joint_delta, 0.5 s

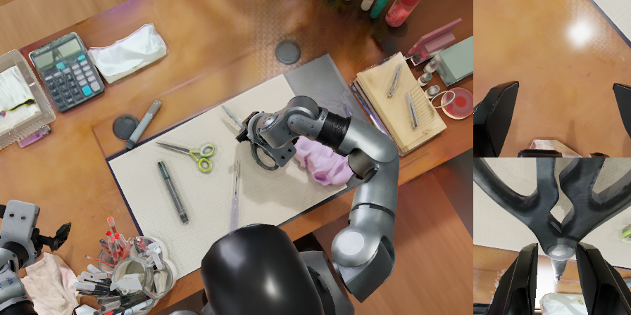R joints -66 -49 44 4 -73 -63 47, 317 -109 52, 36 13 -92, -35 94 0, 27. L joints -90 98 -100 24 -68 14 -54, 293 330 109, 44 -35 -83, -62 -78 1, 73. Camera 107 15 944, 18 -8 -98, -42 -91 0

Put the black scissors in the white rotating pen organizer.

R493498493498514499510474 L500500500500500500500501
